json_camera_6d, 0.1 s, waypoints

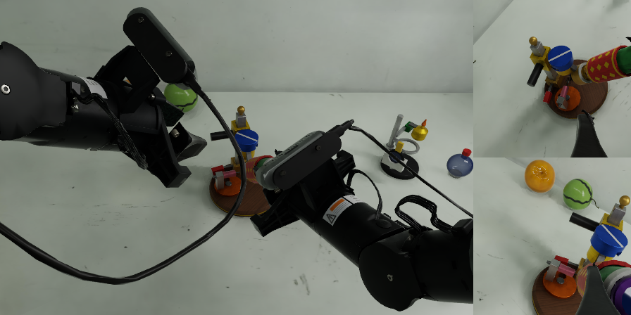R 47 13 532, -47 -38 79, 80 -56 21, 32. L -59 -30 444, 48 5 88, 58 73 -36, 42. Camera 527, 1 -74 -67
{"right": {"position": [0.047, 0.013, 0.532], "rotation": [-0.367, -0.733, -0.573, 0.801, -0.562, 0.207], "gripper": 0.032}, "left": {"position": [-0.059, -0.030, 0.444], "rotation": [0.661, -0.678, -0.323, 0.579, 0.734, -0.355], "gripper": 0.042}}

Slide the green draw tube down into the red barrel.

{"right": {"position": [0.045, 0.014, 0.540], "rotation": [-0.370, -0.725, -0.581, 0.799, -0.568, 0.200], "gripper": 0.000}, "left": {"position": [-0.059, -0.029, 0.444], "rotation": [0.663, -0.677, -0.321, 0.579, 0.735, -0.354], "gripper": 0.042}}
